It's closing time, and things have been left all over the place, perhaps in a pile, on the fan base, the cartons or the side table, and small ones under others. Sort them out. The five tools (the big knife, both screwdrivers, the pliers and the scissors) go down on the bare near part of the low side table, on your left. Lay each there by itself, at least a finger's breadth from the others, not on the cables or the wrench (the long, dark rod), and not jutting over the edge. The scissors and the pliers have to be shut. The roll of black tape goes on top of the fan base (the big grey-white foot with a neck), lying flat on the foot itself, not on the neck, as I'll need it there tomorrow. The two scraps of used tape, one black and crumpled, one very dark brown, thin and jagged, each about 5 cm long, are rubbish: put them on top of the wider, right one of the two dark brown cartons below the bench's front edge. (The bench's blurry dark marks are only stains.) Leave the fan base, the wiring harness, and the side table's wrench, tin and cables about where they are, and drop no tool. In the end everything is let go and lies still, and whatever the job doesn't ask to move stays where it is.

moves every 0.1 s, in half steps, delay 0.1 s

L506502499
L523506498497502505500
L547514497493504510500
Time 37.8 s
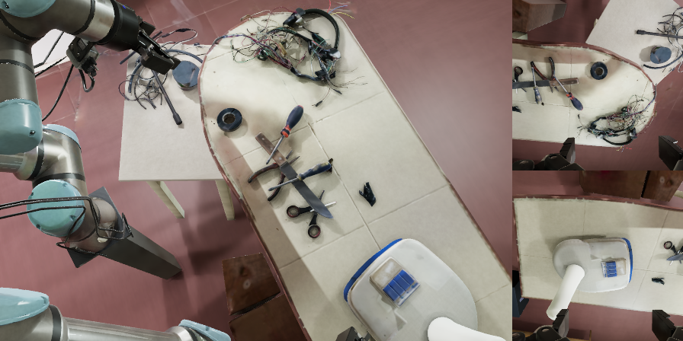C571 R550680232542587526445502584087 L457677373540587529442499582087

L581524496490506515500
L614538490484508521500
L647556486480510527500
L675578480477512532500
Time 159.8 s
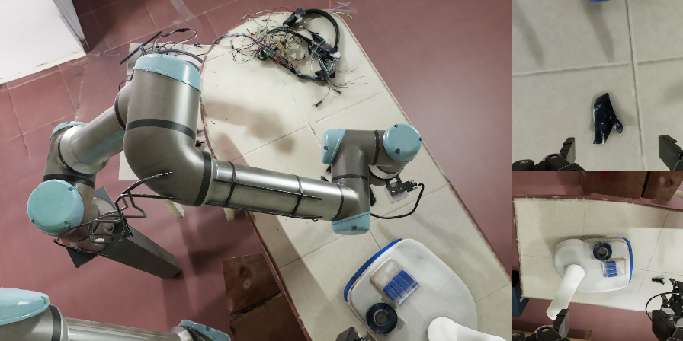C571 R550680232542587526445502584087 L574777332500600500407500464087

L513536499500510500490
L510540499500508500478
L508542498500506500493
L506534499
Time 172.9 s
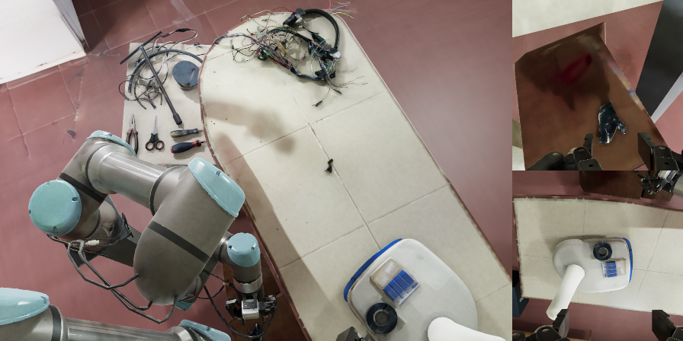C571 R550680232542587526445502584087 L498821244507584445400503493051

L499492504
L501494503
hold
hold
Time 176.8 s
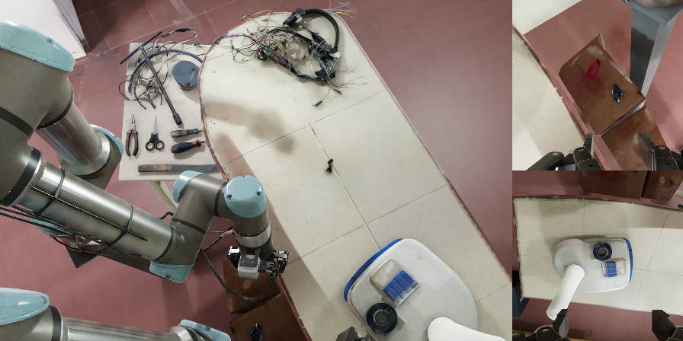C571 R550680232542587526445502584087 L509766276511593464402517513051

L672528683537510498500
L684536734542514501500
L649530700536512504500
L649536740538514508500
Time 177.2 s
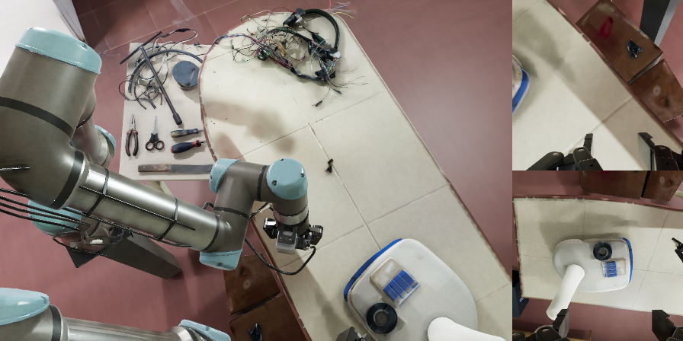C571 R550680232542587526445502584087 L530769298511597478403515520051

L602526681528512509500
L598532712528514511500
L587534726529514514500
L574534727528514516500
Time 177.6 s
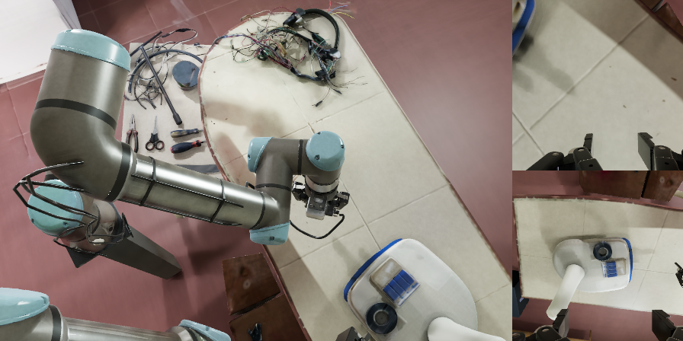C571 R550680232542587526445502584087 L544773323506599491404508527051

L557528692522512514500
L536520636515510510500
L520512582508506505500
L509506544505504503500
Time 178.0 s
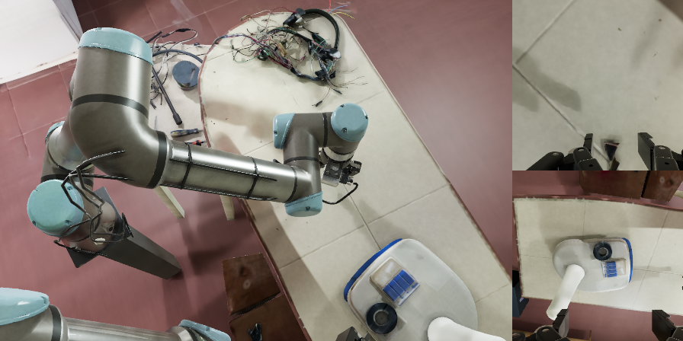C571 R550680232542587526445502584087 L550776344501600499405501532051

L505504522
L502502511
L501502506
hold
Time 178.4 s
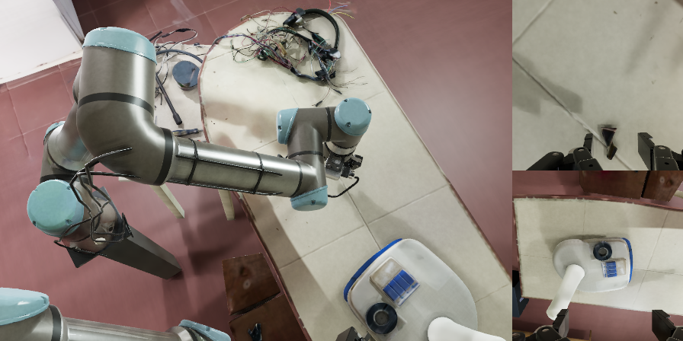C571 R550680232542587526445502584087 L551776347500600500406500533051

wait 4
L501512498
L501524498
L502534497
L502544497
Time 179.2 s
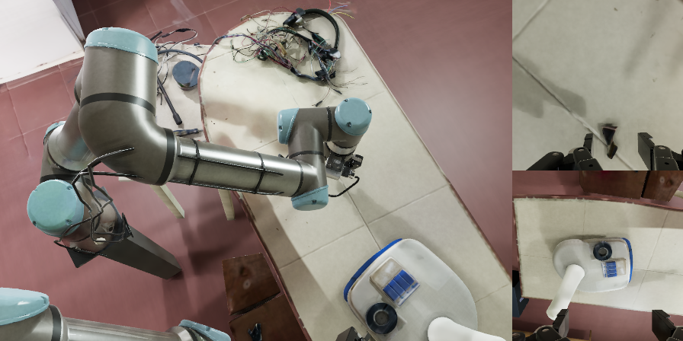C571 R550680232542587526445502584087 L551778347500600501406500533051

L501542496
L499538497
L499534497
L499530497
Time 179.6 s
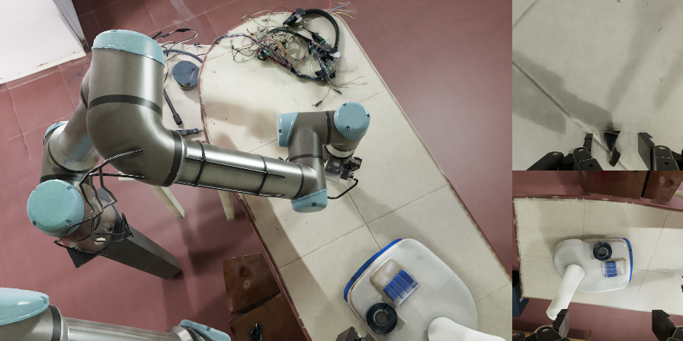C571 R550680232542587526445502584087 L551783347500600501406500533051

L499526497
L499520497
L499514497
L498508496500500500460
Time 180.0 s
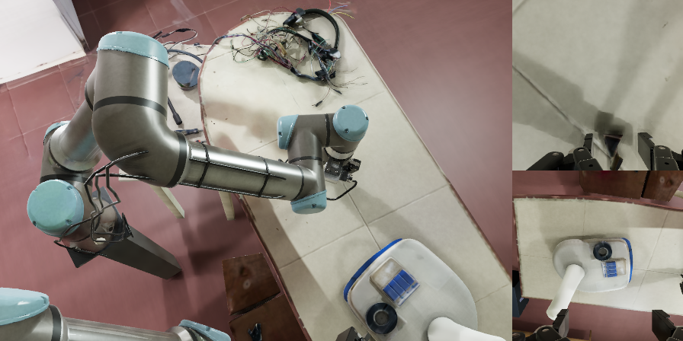C571 R550680232542587526445502584087 L551785347500600501406500533051

L498506496500500500460
L498502496500500500460
hold
L498500499500500500460
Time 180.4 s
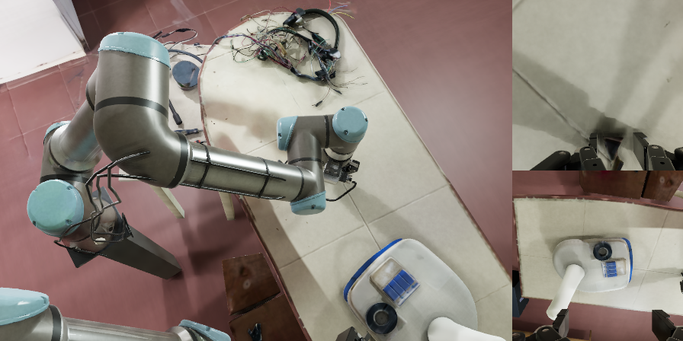C571 R550680232542587526445502584087 L551786347500600501406500533026

L496496499499500502474
L496498499499500502480
L496498499499500502480
L497498498499500502480
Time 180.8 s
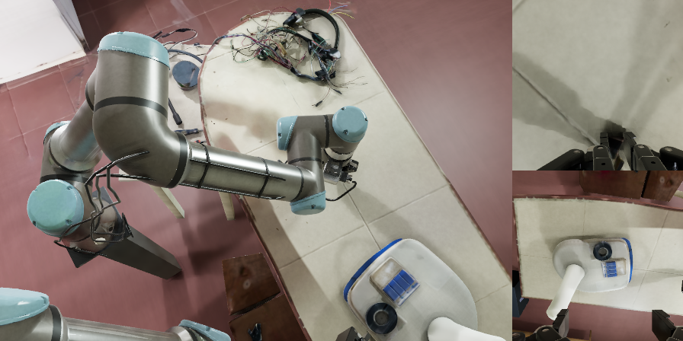C571 R550680232542587526445502584087 L551786347500600500406500533020

L497498501
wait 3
L500484500
L500472500
L500462500
L502450501
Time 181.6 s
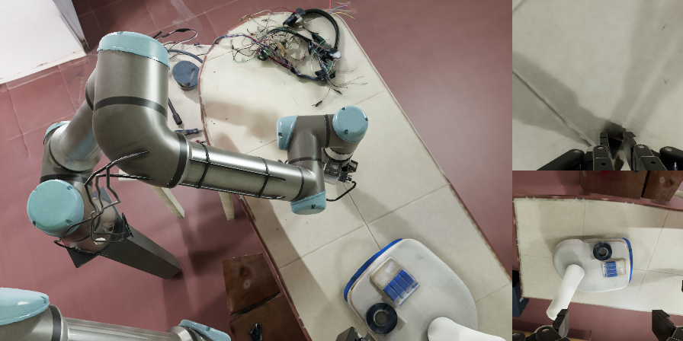C571 R550680232542587526445502584087 L550785346499600500406499533020

L502444501
L502442501
L502442501
L503446502
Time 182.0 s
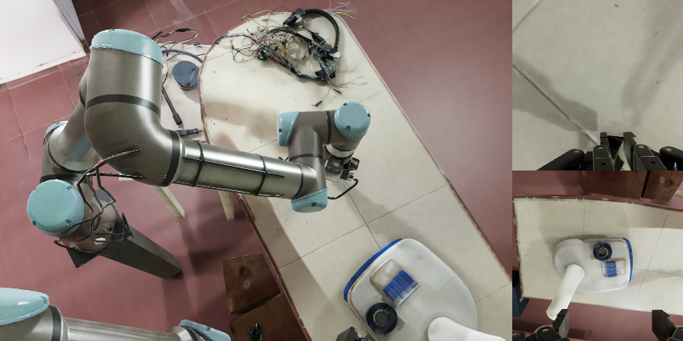C571 R550680232542587526445502584087 L550779346499600500406499533020

L503458502
L503468502
L502478501
L502484501
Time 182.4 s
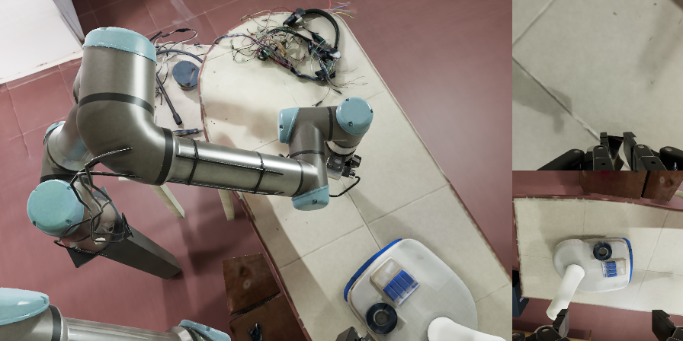C571 R550680232542587526445502584087 L551775346499600500406499533020

L502488501
L502490501
L502492501
L502494501
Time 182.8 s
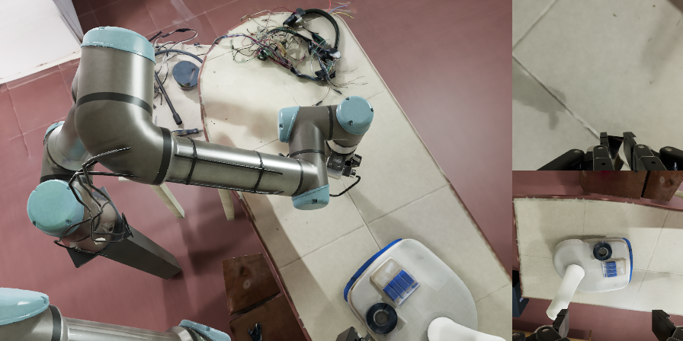C571 R550680232542587526445502584087 L551774346499600500406499533020

L502496501
hold
hold
hold
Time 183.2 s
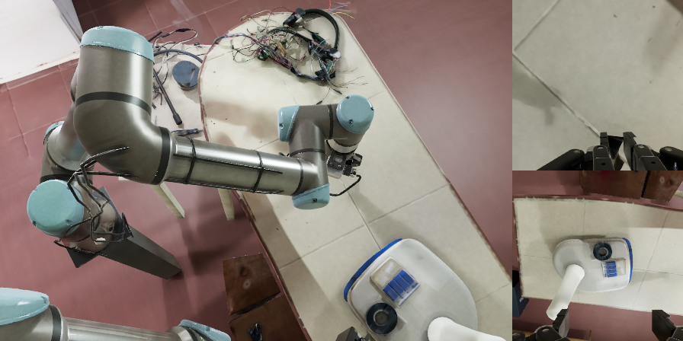C571 R550680232542587526445502584087 L551773347500600500406500533020

hold
L499504487
L496504452499500494490
L487506399497502491490
L472506334494504484490
L450506276488506478490
L420506231484508473490
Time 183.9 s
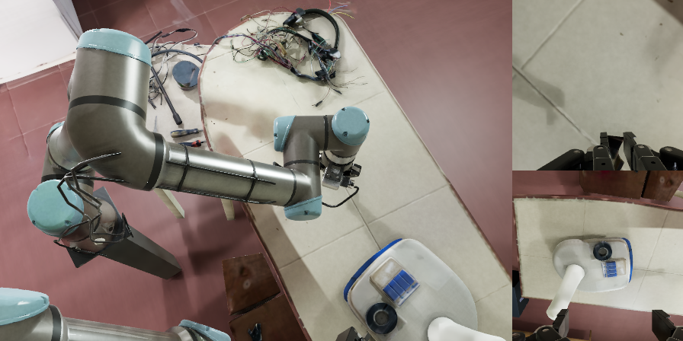C571 R550680232542587526445502584087 L549774333504600499406505534020

L428506281485506479490
L398504264483508479490
L366504258478508479490
L387502307482508484490
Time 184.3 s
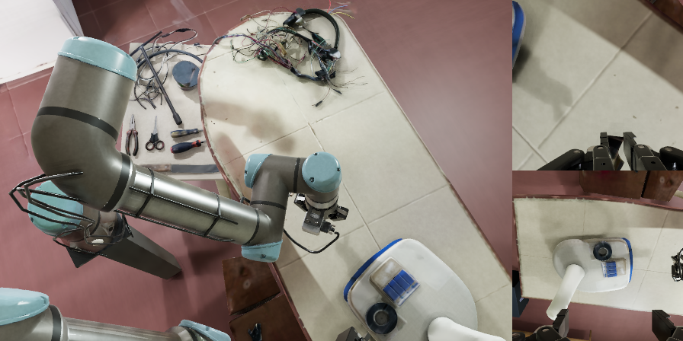C571 R550680232542587526445502584087 L539774304514599492408516536020

L355500298476510482490
L328500302473510483490
L356500347477508487490
L335498350474510488490
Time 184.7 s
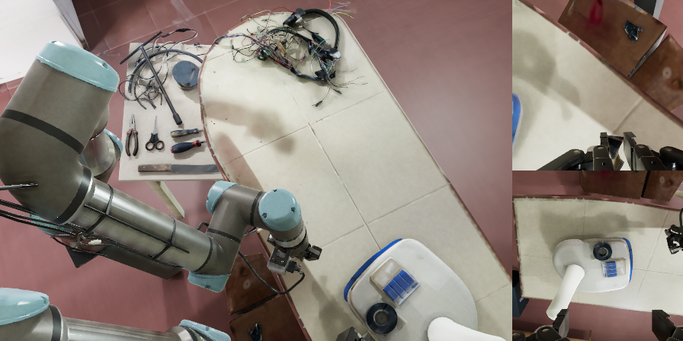C571 R550680232542587526445502584087 L522774279521596481411527537020

L326496368473510490490
L320494381474512493490
L331494400474510495490
L365496429481508497490
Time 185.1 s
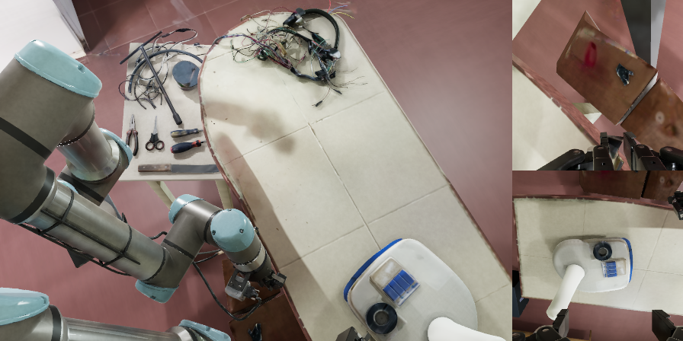C571 R550680232542587526445502584087 L502774263524592470414535538020

L410498456487506498490
L446500477491504499490
L472500489
L484500495
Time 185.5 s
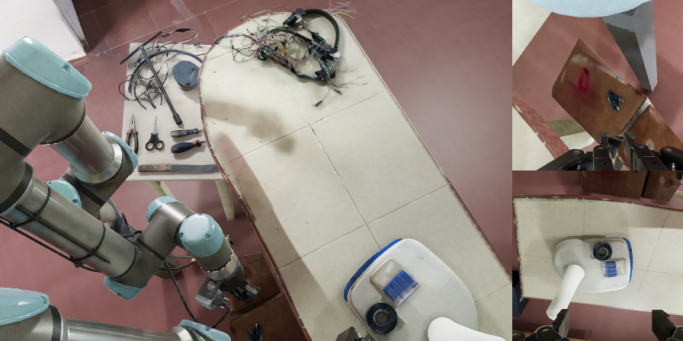C571 R550680232542587526445502584087 L492773258524590464415537537020

L492500497
L494502498
L496502499
hold
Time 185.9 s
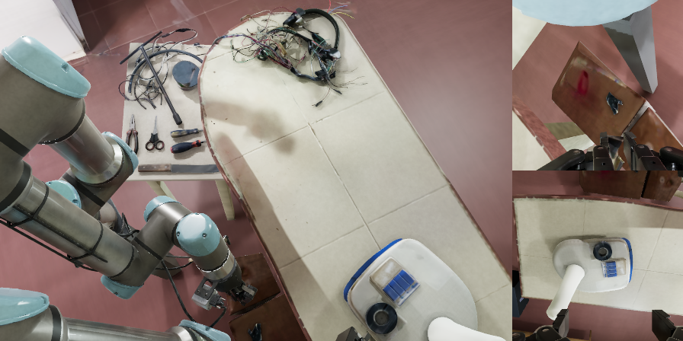C571 R550680232542587526445502584087 L491773258524590464415538537020

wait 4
L506504499
L515514491499504497490
L532530480500510493490
L550550468497518486490
